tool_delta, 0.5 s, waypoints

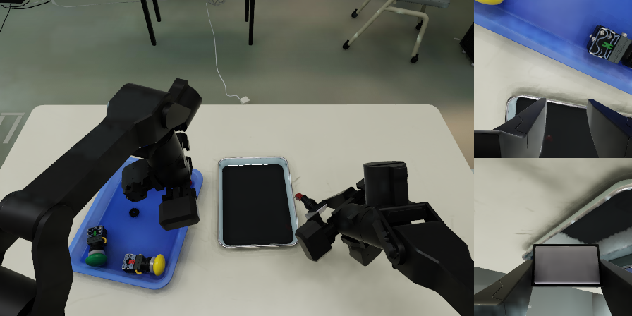R 167 557 273, -34 75 57, -81 7 -58, 41. L -99 527 286, 10 99 -1, -20 3 98, 29. Camera 649, 0 81 58, 100 0 0

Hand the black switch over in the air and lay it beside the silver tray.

R550422536516498529459 L595593524494508418504
